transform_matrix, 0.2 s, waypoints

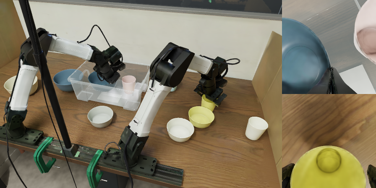R 413 -538 76, 34 -23 -91, -57 -82 0, 93. L 422 -24 83, 51 -5 -86, -40 -90 -19, 3. Camera -438 -412 728, 76 21 -62, 27 -96 1
right matrix: 0.748 -0.572 0.337 0.413 -0.522 -0.820 -0.233 -0.538 0.410 -0.002 -0.912 0.076; gripper: 0.093
left matrix: 0.759 -0.402 0.512 0.422 -0.441 -0.896 -0.048 -0.024 0.479 -0.190 -0.857 0.083; gripper: 0.003

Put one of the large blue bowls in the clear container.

right matrix: 0.746 -0.572 0.342 0.415 -0.521 -0.820 -0.235 -0.538 0.415 -0.003 -0.910 0.079; gripper: 0.062
left matrix: 0.741 -0.395 0.543 0.428 -0.423 -0.903 -0.080 -0.030 0.522 -0.170 -0.836 0.107; gripper: 0.023
